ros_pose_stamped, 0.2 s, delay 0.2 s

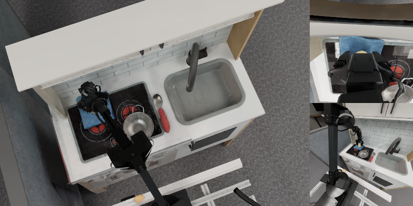R 394 113 96, 1 0 -100, 9 -100 0, 49. Camera 2 39 1325, 26 -9 -96, -31 -95 0
pose: {position: {x: 0.3943, y: 0.1127, z: 0.0963}, orientation: {x: -0.999, y: -0.043, z: -0.004, w: 0.001}}
gripper: {position: 0.0491}

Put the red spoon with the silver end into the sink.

pose: {position: {x: 0.3954, y: 0.1111, z: 0.0944}, orientation: {x: -0.999, y: -0.042, z: -0.005, w: 0.003}}
gripper: {position: 0.0508}
